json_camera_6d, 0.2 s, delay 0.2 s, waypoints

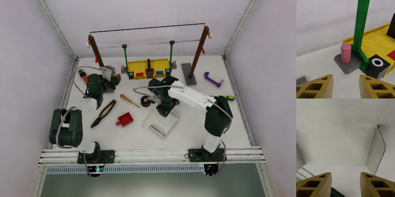R 104 74 903, 11 55 83, 60 -70 39, 30. L -186 -143 963, 48 -63 61, 87 42 -26, 29. Camera 950, -1 -50 -87
{"right": {"position": [0.104, 0.074, 0.903], "rotation": [-0.791, -0.458, 0.405, 0.602, -0.699, 0.385], "gripper": 0.030}, "left": {"position": [-0.186, -0.143, 0.963], "rotation": [0.089, -0.658, -0.748, 0.870, 0.417, -0.263], "gripper": 0.029}}

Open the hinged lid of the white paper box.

{"right": {"position": [0.073, 0.090, 0.865], "rotation": [-0.781, -0.493, 0.384, 0.620, -0.685, 0.382], "gripper": 0.030}, "left": {"position": [-0.186, -0.143, 0.963], "rotation": [0.087, -0.652, -0.753, 0.871, 0.418, -0.260], "gripper": 0.030}}
